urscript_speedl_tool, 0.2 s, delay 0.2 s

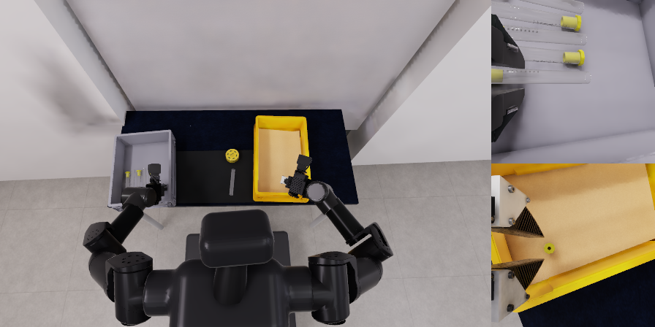R 245 1278 446, 11 93 36, 95 0 -31, 35. L -451 1363 459, -27 84 47, 96 25 12, 25. Camera 1385, 1 92 39, 100 -1 0

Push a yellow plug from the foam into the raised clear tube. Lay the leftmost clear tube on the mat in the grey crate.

speedl(in_tool([0.000, 0.000, 0.000, 0.00, 0.00, 0.00]), a=5) # right
rq_move(142) # right
speedl(in_tool([0.022, -0.007, -0.046, 0.00, 0.00, 0.00]), a=5) # left
rq_move(177) # left
